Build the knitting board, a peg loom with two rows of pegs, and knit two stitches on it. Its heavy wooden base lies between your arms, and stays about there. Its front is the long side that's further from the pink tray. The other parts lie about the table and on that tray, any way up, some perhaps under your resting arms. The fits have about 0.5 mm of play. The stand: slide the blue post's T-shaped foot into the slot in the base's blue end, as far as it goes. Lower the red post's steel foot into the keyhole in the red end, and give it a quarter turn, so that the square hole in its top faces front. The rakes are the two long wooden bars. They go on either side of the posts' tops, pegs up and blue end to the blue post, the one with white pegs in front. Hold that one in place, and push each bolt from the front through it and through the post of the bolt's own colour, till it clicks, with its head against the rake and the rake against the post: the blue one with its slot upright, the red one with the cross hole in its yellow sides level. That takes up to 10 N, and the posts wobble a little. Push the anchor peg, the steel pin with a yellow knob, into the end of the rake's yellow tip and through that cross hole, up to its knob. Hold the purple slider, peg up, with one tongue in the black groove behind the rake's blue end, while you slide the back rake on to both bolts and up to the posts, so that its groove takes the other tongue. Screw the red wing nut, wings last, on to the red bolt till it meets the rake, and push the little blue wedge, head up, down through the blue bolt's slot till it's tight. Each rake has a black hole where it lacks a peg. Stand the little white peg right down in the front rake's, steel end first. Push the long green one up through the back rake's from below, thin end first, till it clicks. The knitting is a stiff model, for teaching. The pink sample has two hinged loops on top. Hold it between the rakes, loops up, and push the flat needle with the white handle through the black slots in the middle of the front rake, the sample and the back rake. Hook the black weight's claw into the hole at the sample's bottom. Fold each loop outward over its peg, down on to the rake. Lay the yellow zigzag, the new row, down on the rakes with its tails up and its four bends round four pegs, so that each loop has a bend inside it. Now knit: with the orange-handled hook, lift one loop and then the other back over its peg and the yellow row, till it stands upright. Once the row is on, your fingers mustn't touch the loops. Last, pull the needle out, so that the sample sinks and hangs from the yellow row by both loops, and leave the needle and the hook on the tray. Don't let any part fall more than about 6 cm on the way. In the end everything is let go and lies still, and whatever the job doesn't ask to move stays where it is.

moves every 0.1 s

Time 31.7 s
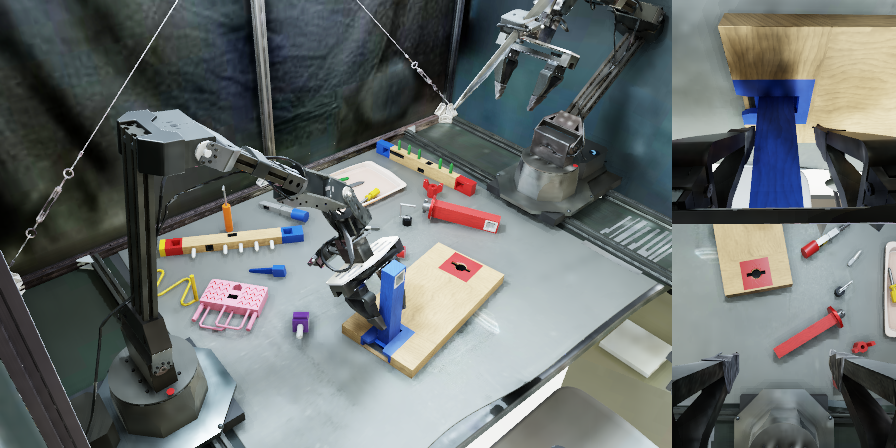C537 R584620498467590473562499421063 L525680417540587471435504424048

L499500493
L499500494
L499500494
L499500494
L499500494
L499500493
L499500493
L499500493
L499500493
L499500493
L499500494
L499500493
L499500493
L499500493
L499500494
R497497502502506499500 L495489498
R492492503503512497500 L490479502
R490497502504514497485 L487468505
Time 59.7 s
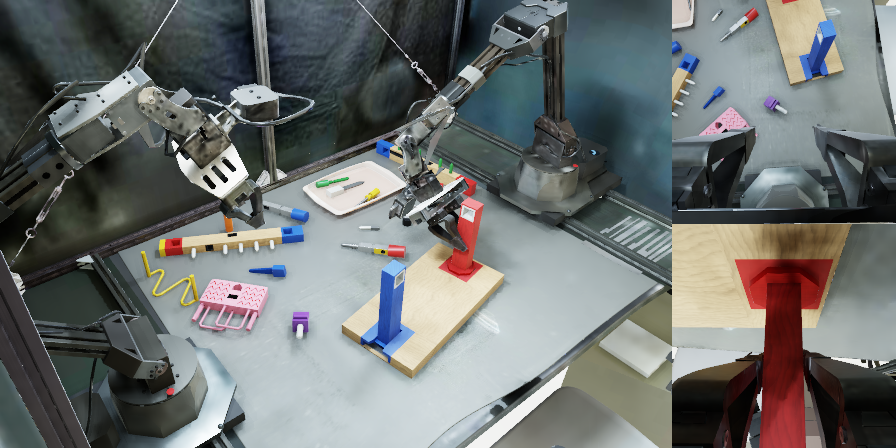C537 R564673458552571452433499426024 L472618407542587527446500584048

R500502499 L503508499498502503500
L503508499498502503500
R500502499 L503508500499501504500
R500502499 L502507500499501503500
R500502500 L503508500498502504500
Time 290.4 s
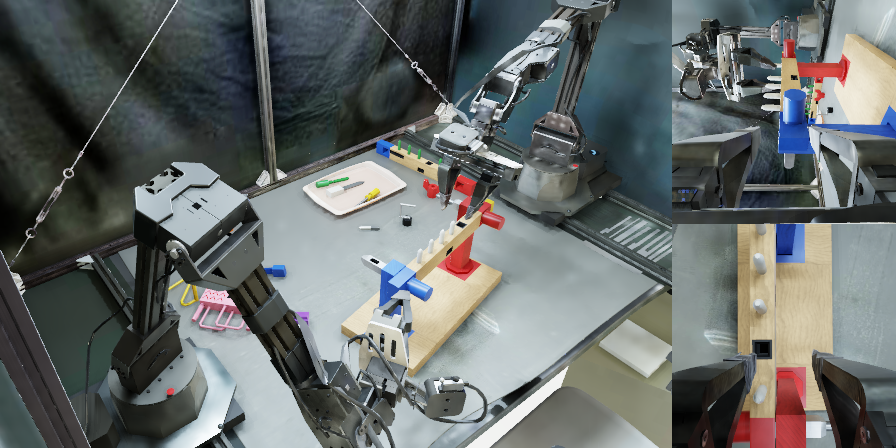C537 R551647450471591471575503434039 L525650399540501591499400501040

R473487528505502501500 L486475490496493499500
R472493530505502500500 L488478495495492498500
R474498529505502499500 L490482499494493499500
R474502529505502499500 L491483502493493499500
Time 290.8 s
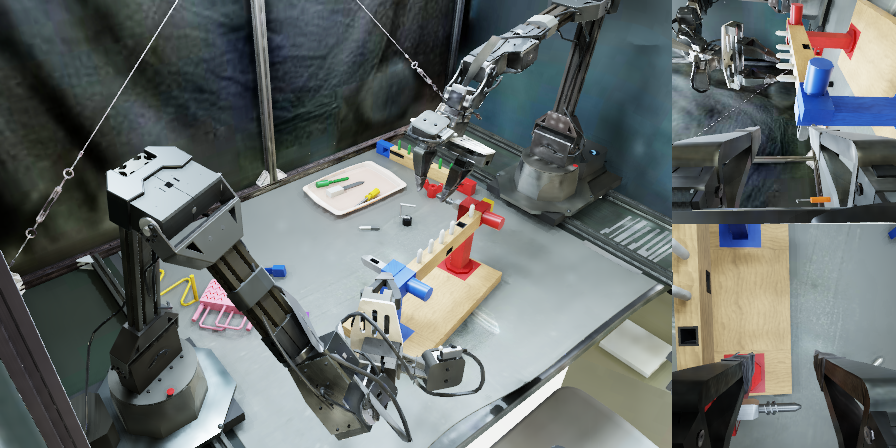C537 R542646462472594479574507433041 L519644402527508596498400509040

R475504529505501498500 L491485504493492499500
R476505530505501498500 L491486505492492499500
R477506530505501498500 L491487505492493500500
R478507531504502497500 L492488505492493499500
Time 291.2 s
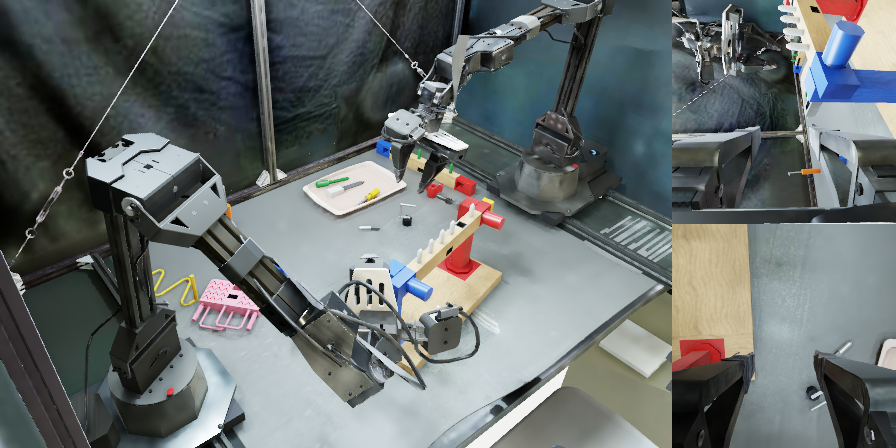C537 R534649473475596487573510432041 L513640407512519598496402519040

R480508531504501497500 L492488504492493499500
R480508532504501497500 L492489504492494499500
R482508532504501497500 L492489503491494499500
R483509533504501497500 L493489503491495499500
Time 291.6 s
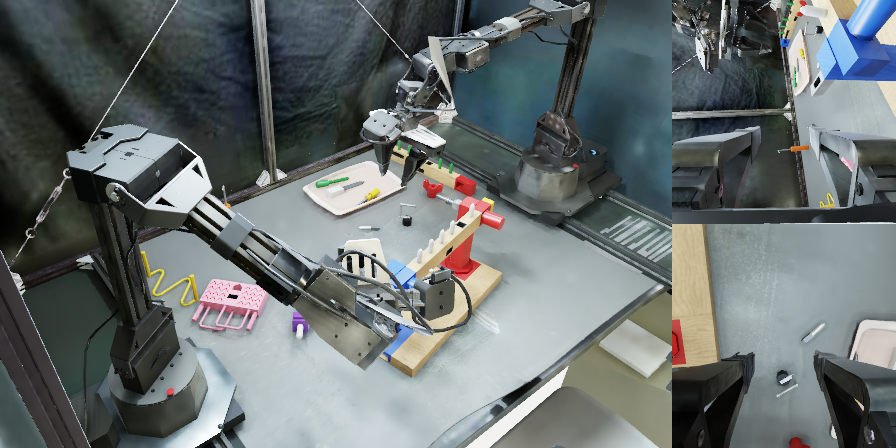C537 R528654486480598493573510432041 L507638411499531595492405530040

R484510532503501497500 L493489504491495498500
R485511533503501496500 L493490503491495498500
R486511534502501496500 L492490503490495498500
R487511534502501496500 L493490502490496498500
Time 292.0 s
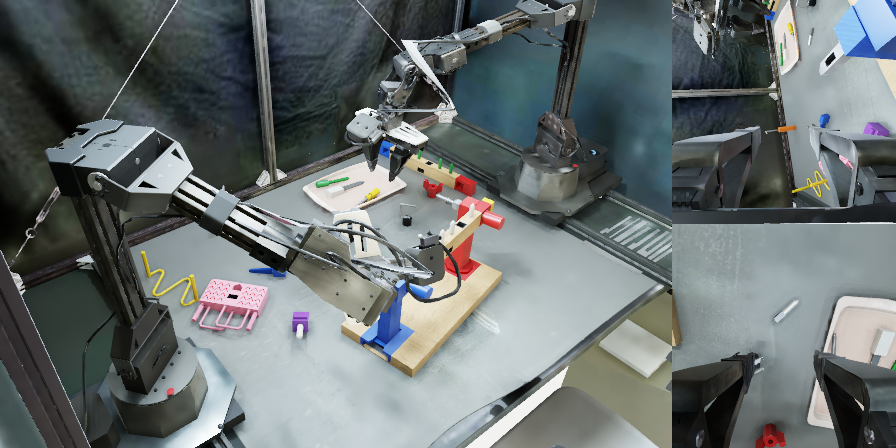C537 R524659499485599498573509432041 L501636415489543589486410542040

R489512534502501496500 L493490501490496497500
R491514534502501496500 L494490500490496497500
R492514533501501496500 L494490501490496497500
R493515533501501496500 L494490500489497496500
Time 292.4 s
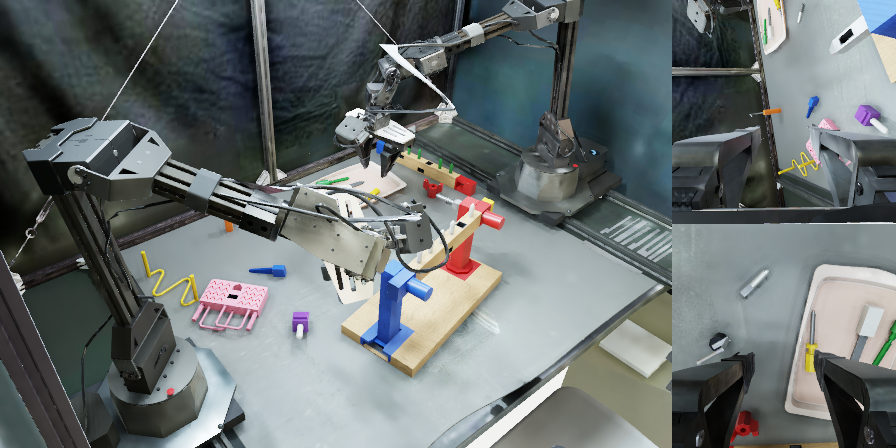C537 R521665512492600501573507432041 L495634417482557580479418553040

R494515531500501497500 L495490500490498496500
R495514528500501497500 L498490499491499496500
R496510520 L500491498494501497500
R498509514500500498500 L501492497495501497500
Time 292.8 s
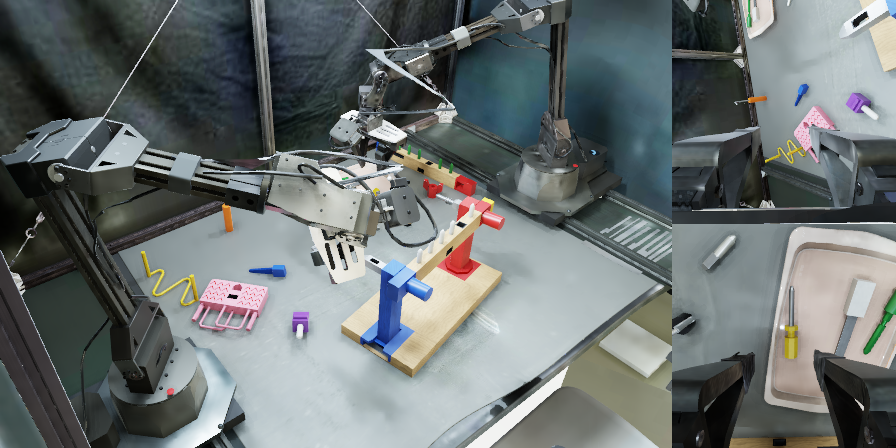C537 R520671522496600502572504431041 L491632417479567572472426561040

R499508511 L502492497496502497500
R499508510 L503492498496502497500
R500507509499501499500 L505493497497503497500
R501506507 L506494497498503498500
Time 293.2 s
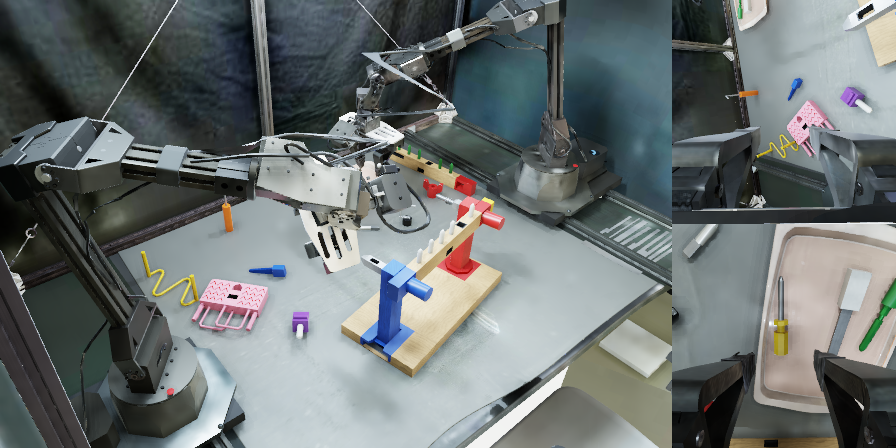C537 R520673525497600502572503431041 L489631417480572566467431565040

R501505505 L506494497498503498500
R501505504 L506494498499503499500
R501506505500500499500 L506495498499503499500
R502506505 L507494498499504499500
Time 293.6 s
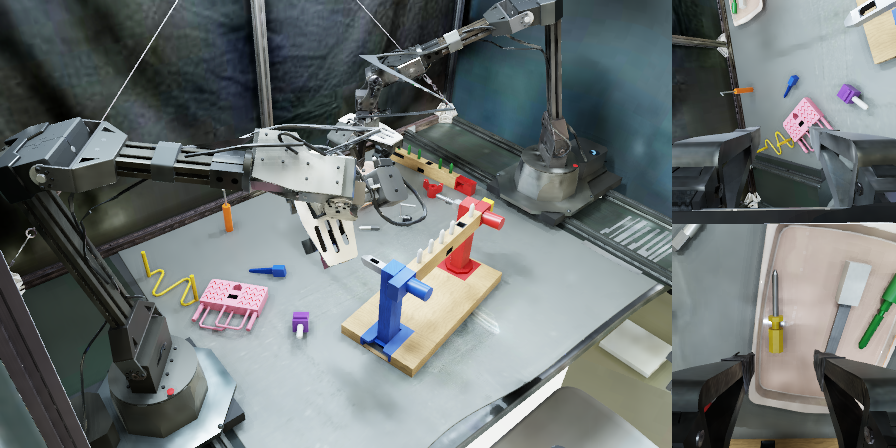C537 R520675527498600502572503430041 L487630418480575563465434567040

R502503503 L508495497500504499500
L508496498501504499500
L509496497502504500500
L510496497502504500500
L510496498502504500500
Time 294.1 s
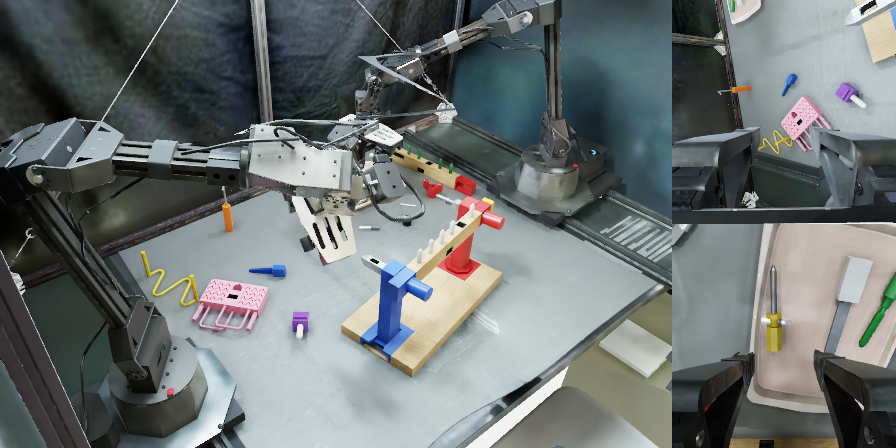C537 R520676528499600502572502430041 L487630417480576562464436568040

L510497498502505500500
L510497498502505500500
L510497498502505500500
L509497498502505500500
L509497498502504500500
L509497497502505500500
L509497497502505501500
L509497498502505500500
L509498497502505501500
R501510505500500499500 L503492497496502497500
R501519509 L497489497491501493500
R502520509 L498488498492501493500
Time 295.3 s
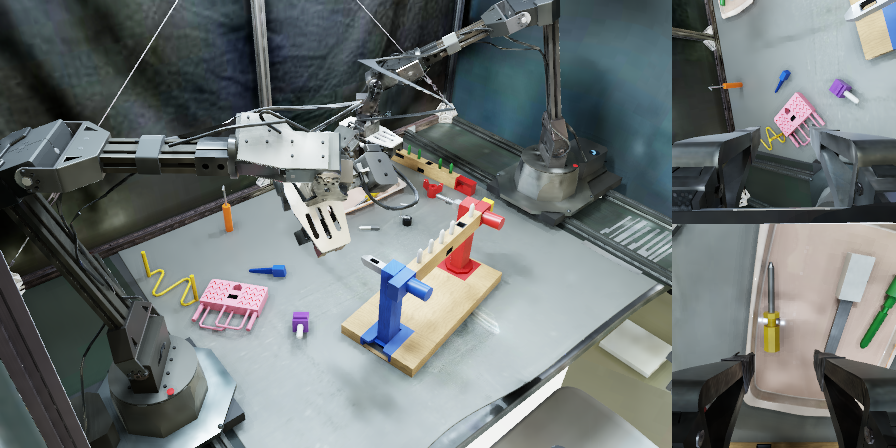C537 R521679530499600502572502431041 L484628417483582555459443571040

R503514505 L498487497492501492500
R502508502 L499487495491502492500
R501505500 L499486496492502491500
R501505500 L501487496494503493500
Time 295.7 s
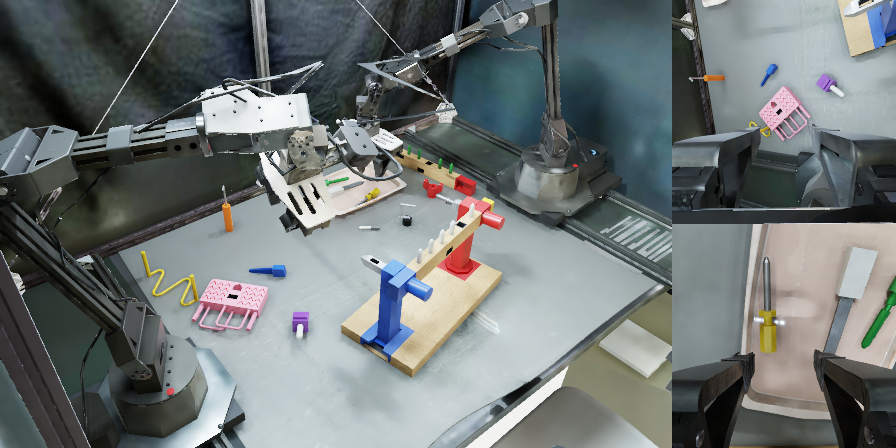C537 R521680530499600502572502430041 L481625416490589545452456576040

R501505500 L503489496496504494500
R501505500 L504490496497505494500
R501505500 L505491496497505495500
R501505500 L505491497498504495500
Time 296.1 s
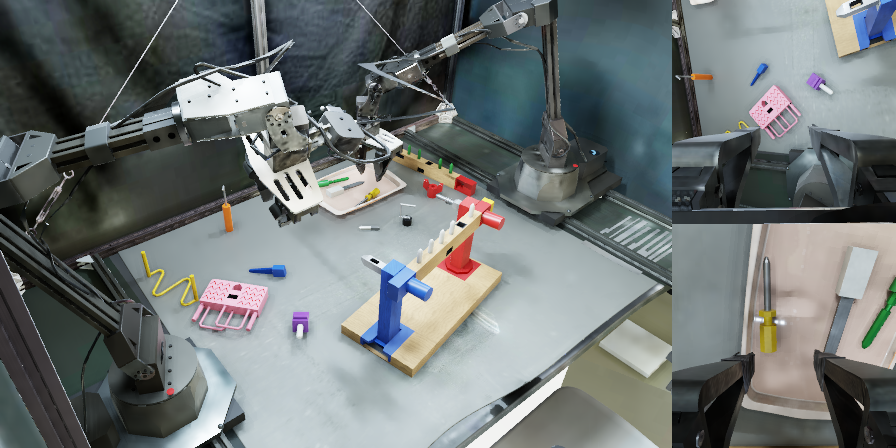C537 R521680530499600502572502430041 L479622415497592539449465579040

R502505500 L505491497498504495500
R502505500 L506493498499504497500
R501504500 L508495500500504499500
R502505500 L509497500501505500500
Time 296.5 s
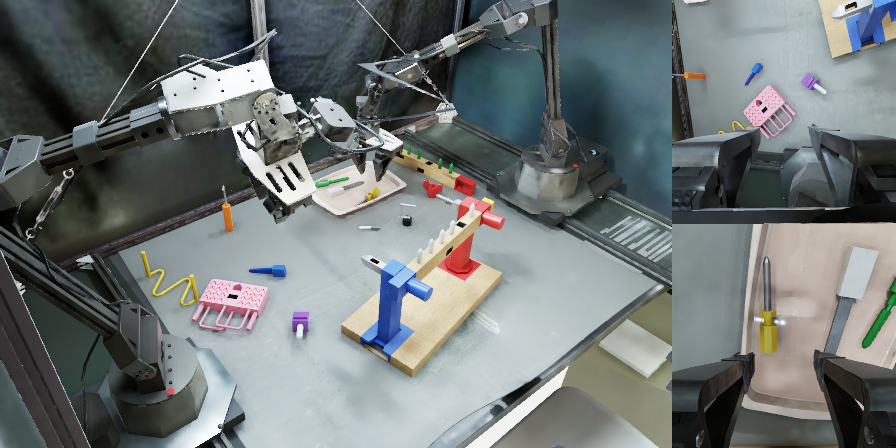C537 R521680530499600502572502430041 L478621414500593536447470579040

R501504500 L509498500502505500500
R501504500 L509498500502504500500
R501504500 L509498500502504501500
R502505500 L509498500502504501500
R502505500 L509498500502505501500
R502505500 L509498500502505501500
R501504500 L509498500502504501500
R501504500 L509498500502504501500
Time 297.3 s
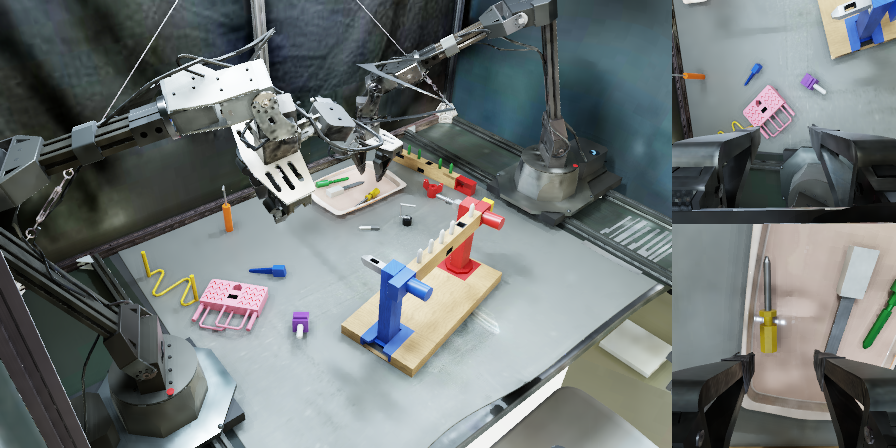C537 R521680530499600502572502430041 L478621414501593536447470580040

R501503500 L509498500502504501500
R500503500 L510498500502505501500
R501503500 L510498500502505500500
R501503500 L510498500502504500500
R501503500 L509498500502504501500
R501503500 L509498500502505501500
R501503500 L509498501502505501500
R501503500 L509498500502504501500
R501503500 L510498501502504501500
R501503500 L509498500502504501500
R501503500 L504490497499505494500
R501503500 L499482492495505487500
R501503500 L496477489494506482500
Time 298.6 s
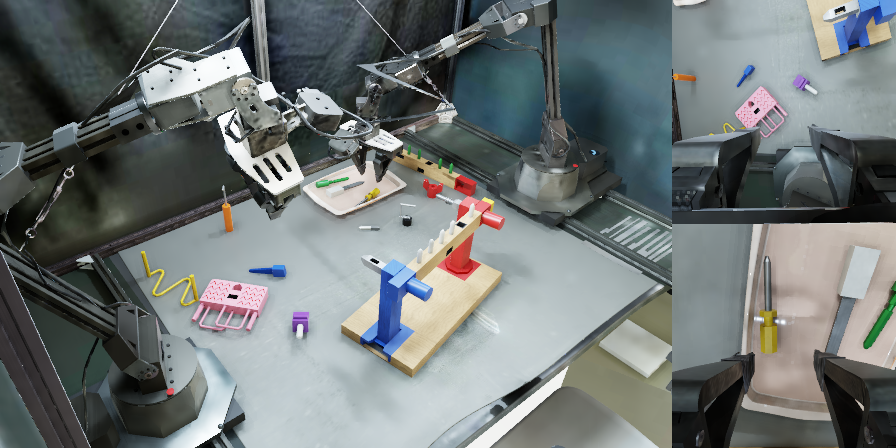C537 R521681530499600502572502430041 L476617412510595531446479581040

R501503500 L496476488494506480500
R500502500 L498483486496507480500
R500502500 L498489485498507479500
L502503489500507487500
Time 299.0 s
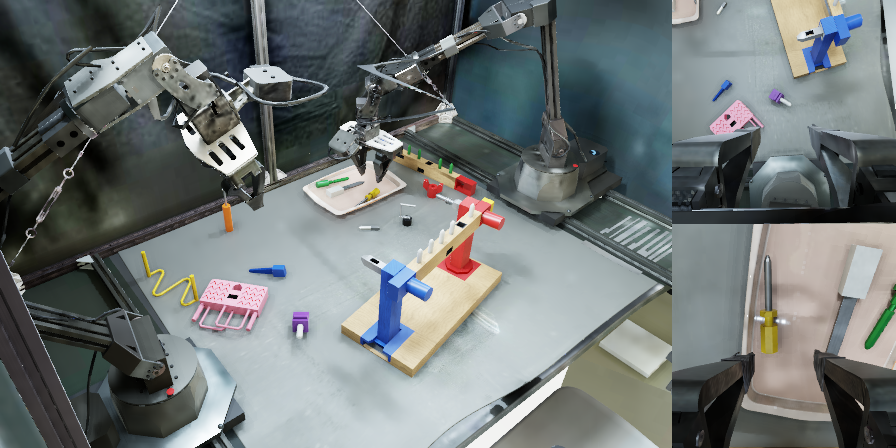C537 R521681530499600502572502430041 L472612407536590526445498584040

L505512495501505495500
L508515498501505499500
L508514499501505501500
L508512500501505501500
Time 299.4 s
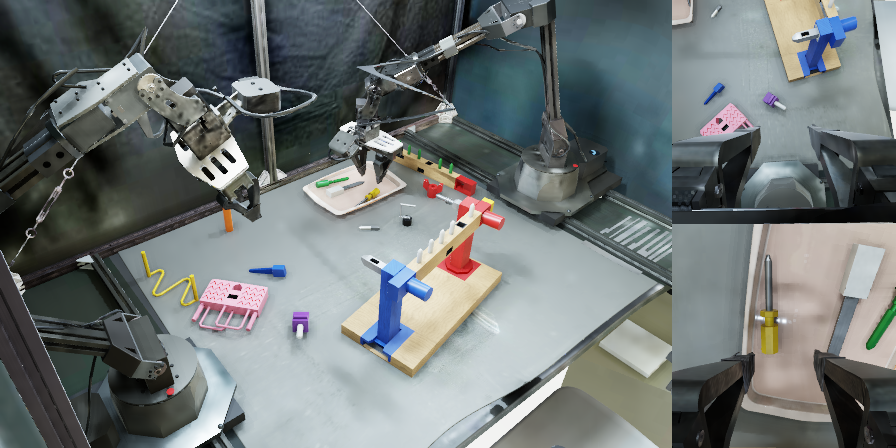C537 R521681530500600502572501430041 L471616406540588525446500584040

L508511500501505501500
L507510500501505501500
L506511500501505501500
L507509501501505501500
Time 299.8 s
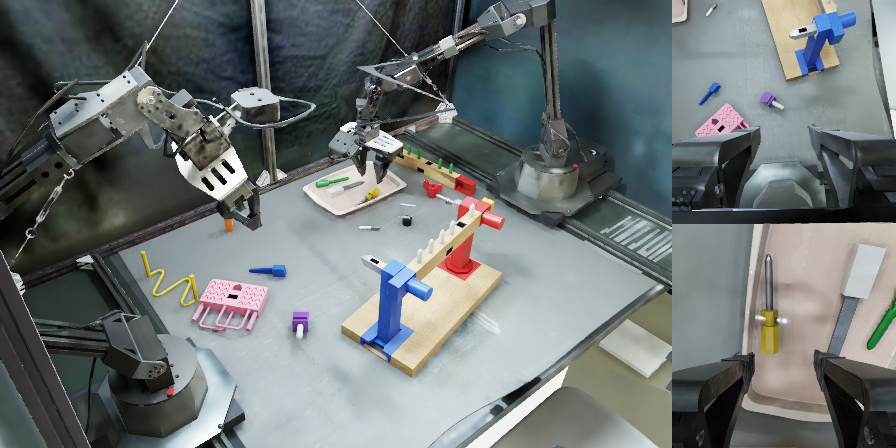C537 R521681530500600502572501430041 L472619405541588525447501585040

L507506502501504502500
L507504501501504502500
L507502501501504502500
L507502502502504502500
L507502501501504502500
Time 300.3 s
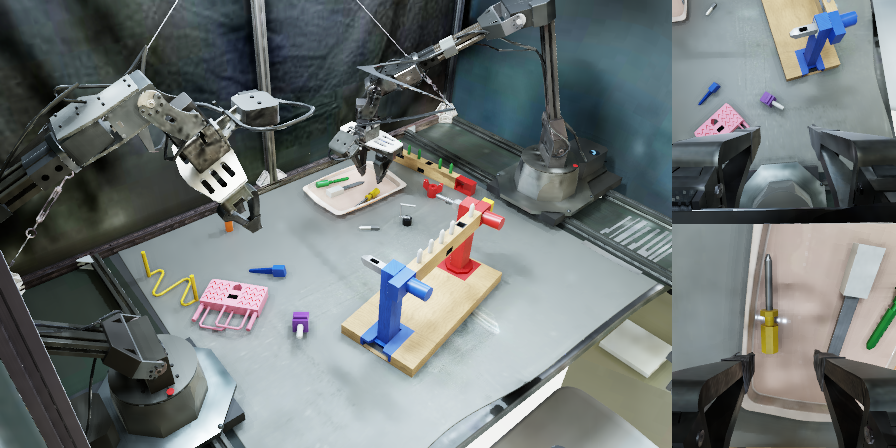C537 R521681530500600502572501430041 L471619406541588525446501584040

L507501501501504502500
L507502501501504502500
L507502501501505502500
L507502501501505502500
L507502501501504502500
L507502501501504502500
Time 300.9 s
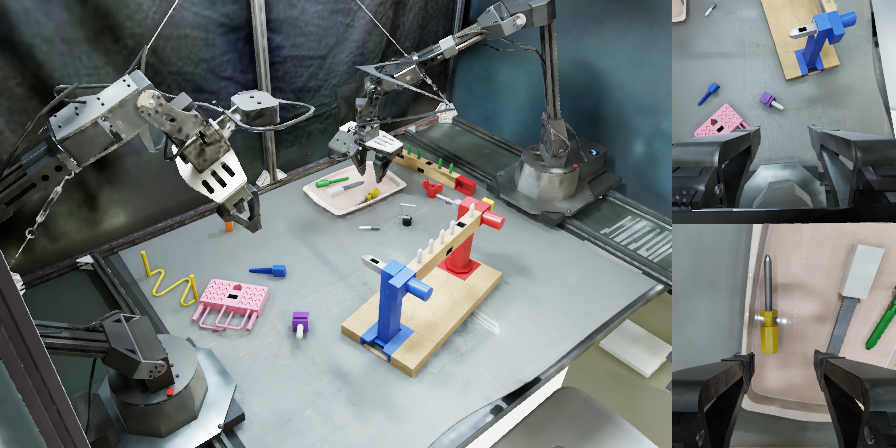C537 R521681530500600502572501430041 L472619405541588525447501585040

L507502501501504502500
L507502501501504502500
R500505500 L507502501501504502500
R501509500 L507502501501504502500
R502512501 L507502501501504502500
R504510501 L507502501501504502500
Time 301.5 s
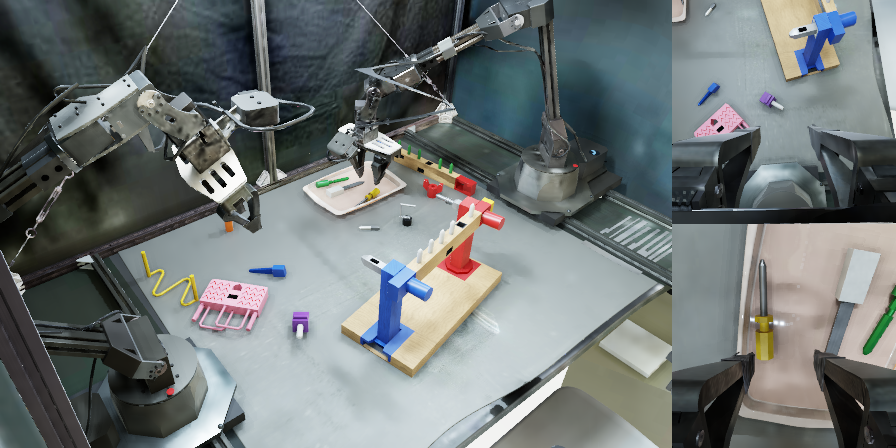C537 R520683531498600502572502430041 L472619405541588525447501585040

R505510501 L507502501501504502500
R505511500 L507502501501504502500
R505512500 L506502501501504502500
R506513500 L505501501501503502500
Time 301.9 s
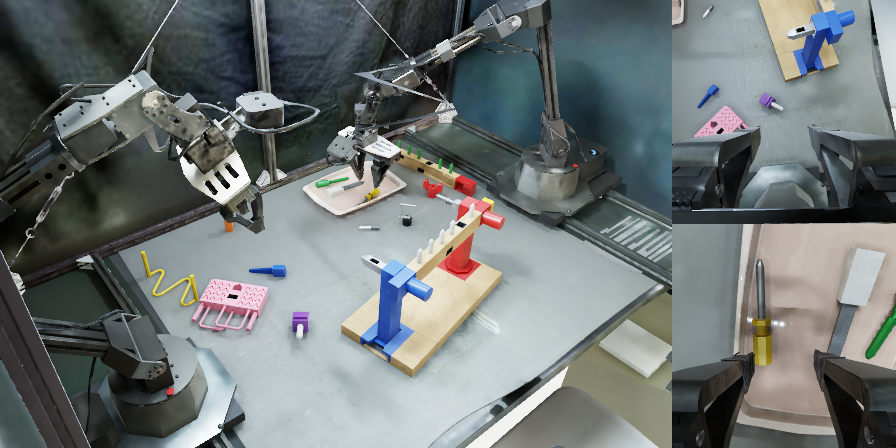C537 R520685531498600502572502430041 L473620406541588524448500586040

R506511500 L503501501
R506508500 L502500501
R506505500 L501499501
R506504500 L501499501
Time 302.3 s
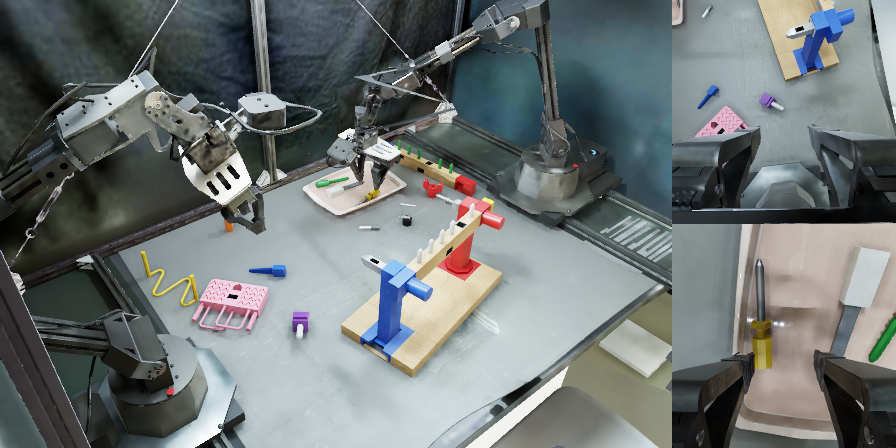C537 R520686531499600502572502430041 L473620406541588524449500586040

R506505500
R504504500
R504503500
R504503500
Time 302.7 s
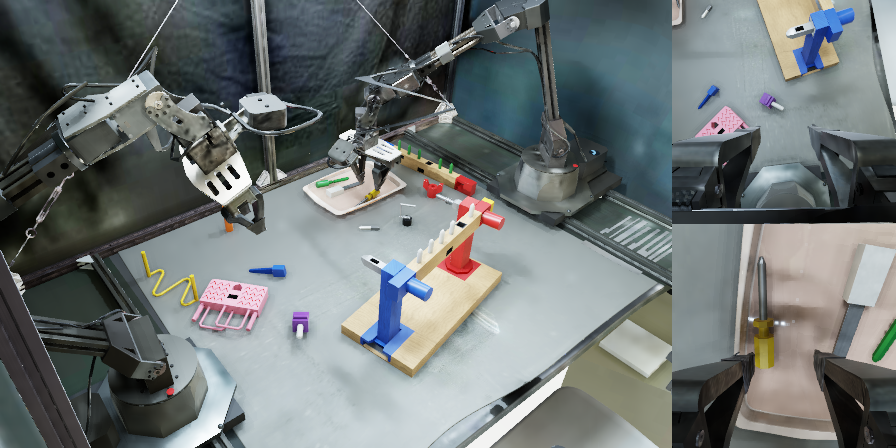C537 R521687531499600502572502430041 L473620406540588524450500586040

R504503500
R503502500
R503502500
R503502500
R504503500
R503502500
R503502500
R503502500
R504503500
R505503499500500498500
R505504500
R504504500
R505503500
R504502500
R504503500
R504502500
R504502500
R504503500
R504502500
R504502500
R504502500
R504502500
R504502500
R503502500
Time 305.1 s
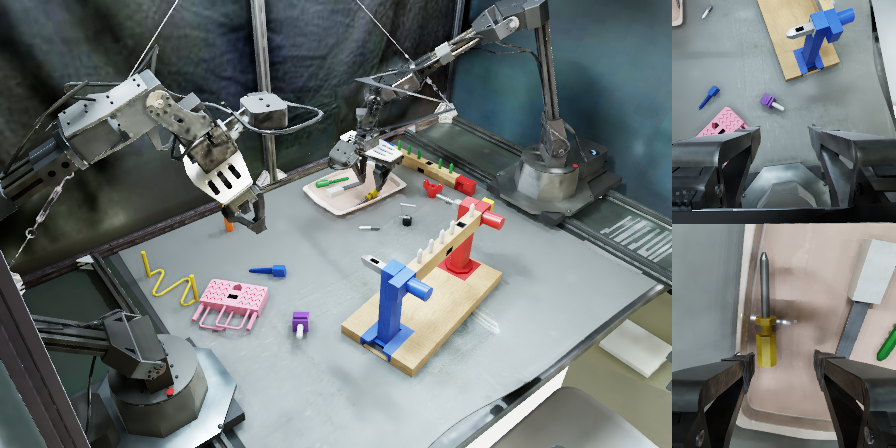C537 R521687531500600502572501430041 L473620406540588524450499586040

hold
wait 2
R500503500
R500505500
R500508500
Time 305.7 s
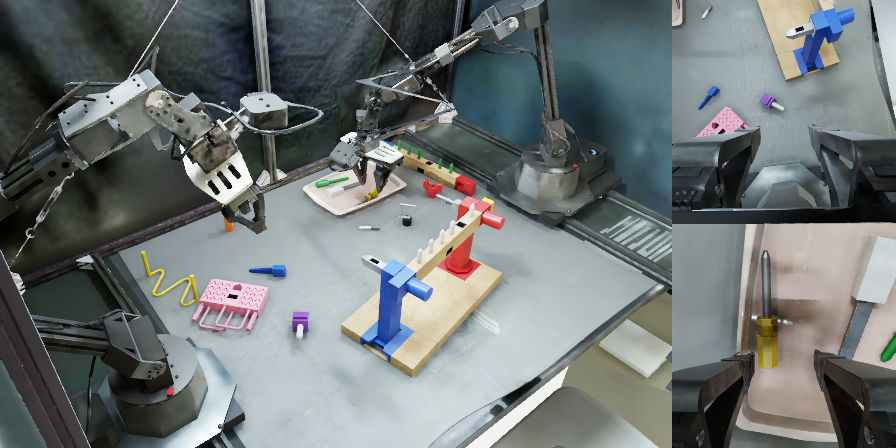C537 R522689531500600502572501430041 L473620406540588524450499586040

R500509500
R500506500
R500503499
hold
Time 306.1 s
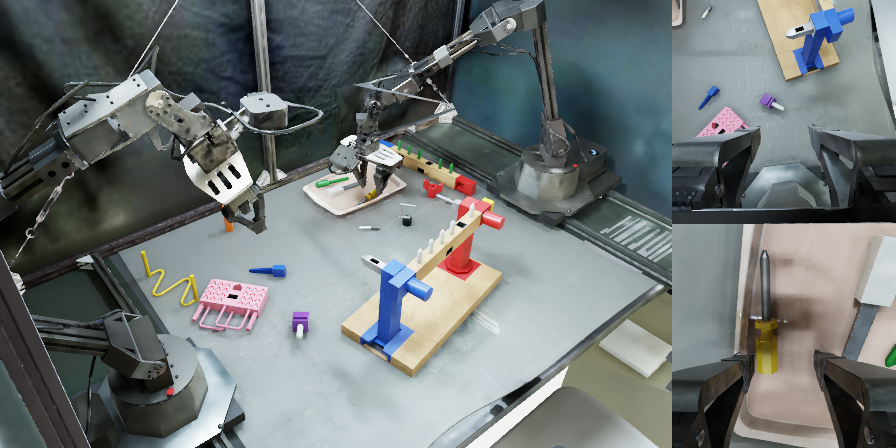C537 R522690531500600502572501430041 L473620406540588524450499587040

hold
R500501500500500500484
R500501500500500500484
R499501500500500500491
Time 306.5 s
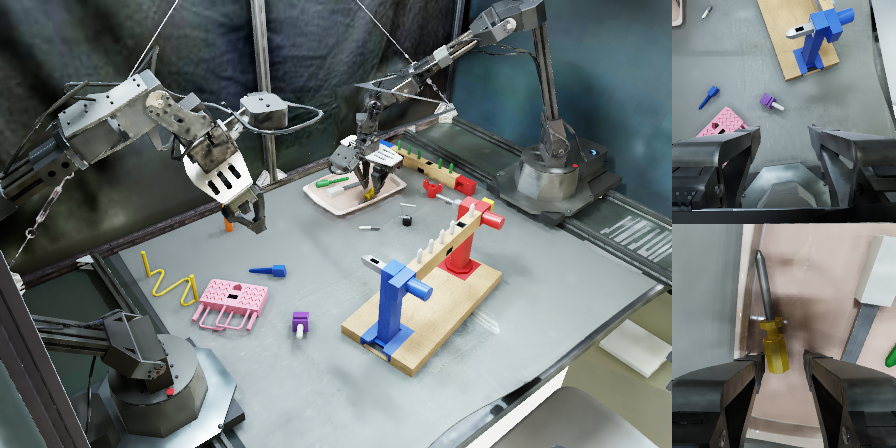C537 R522690531500600502572501430026 L473620406540588524450499587040

hold
hold
hold
R499502500
R500504500
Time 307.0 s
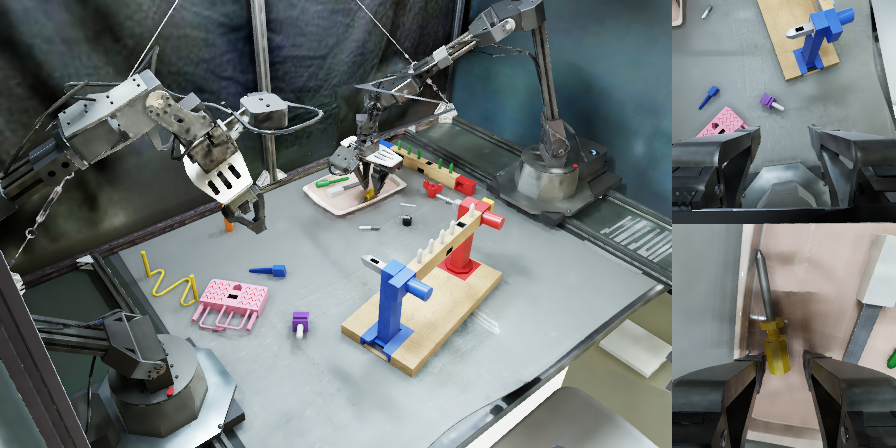C537 R522691531501600502572501430025 L473620406540588524450499587040

R500504500
R500502500
hold
hold
hold
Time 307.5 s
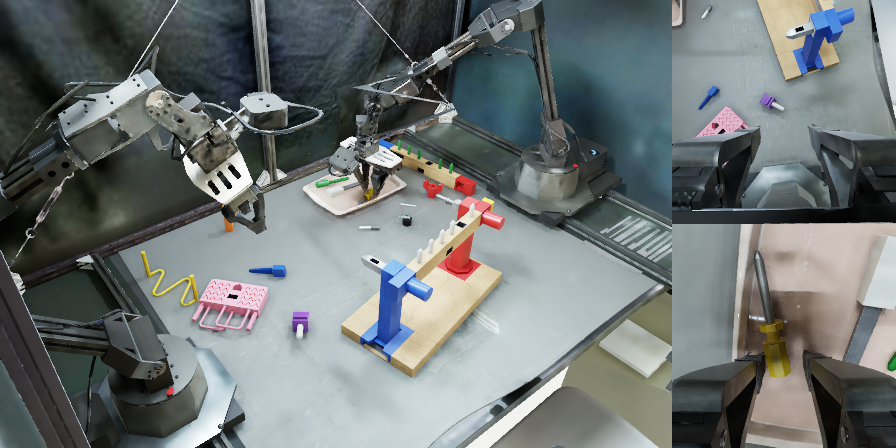C537 R522691531501600502572501430025 L473620406540588524450499587040

R501501500500500500475
R501501500500500500475
R499500500500500500485
R499500500500500500485
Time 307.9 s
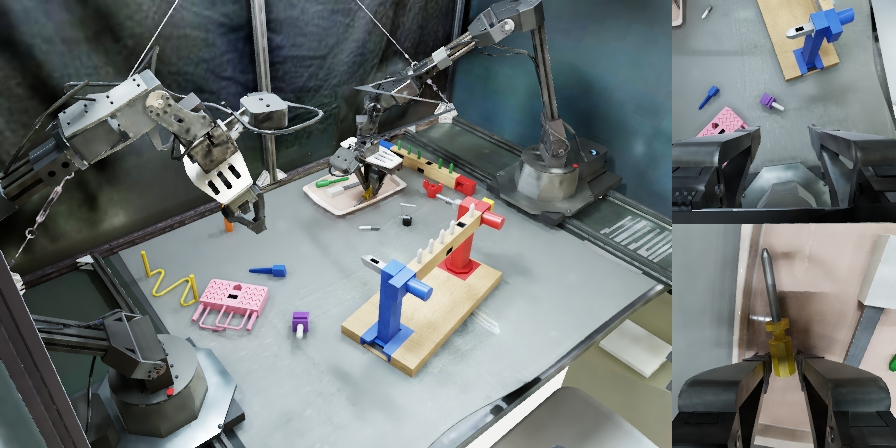C537 R522692531501600502572501430016 L473620406540588524450499587040

R499500500500500500485
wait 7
R498487500
R498474500
R503457495498500500490
R507445491497501501490
